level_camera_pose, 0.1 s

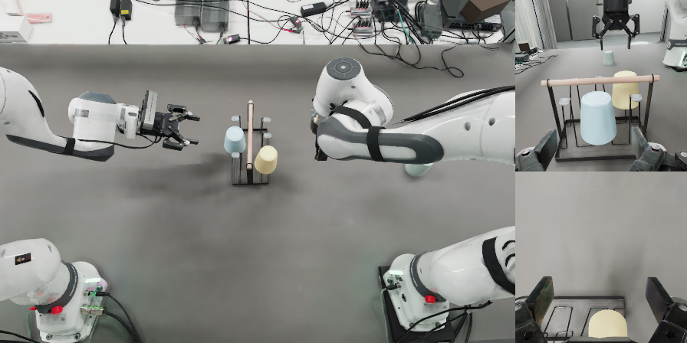R 203 839 456, 4 100 1, 1 1 -100, 85. L -169 843 508, 95 31 2, 2 0 -100, 79. Camera 1029, 2 92 40, 100 -2 0
R551710364504600501501501400085 L458711377595531502502500400079

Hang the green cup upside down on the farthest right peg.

R562712362500600500502500400085
